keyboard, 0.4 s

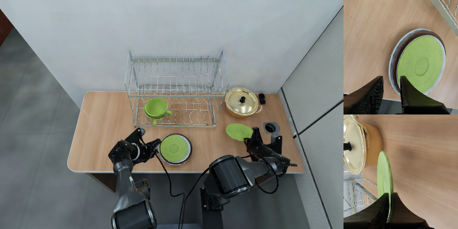R 340 818 353, -9 71 69, 7 70 -71, 6. L -67 852 307, 45 85 29, 73 -53 44, 23. Camera 936, 1 86 51, 100 -1 0

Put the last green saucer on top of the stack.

R> a102 r21 s4 k2 q19 l8 x6 L> a17 r5 w3 j4
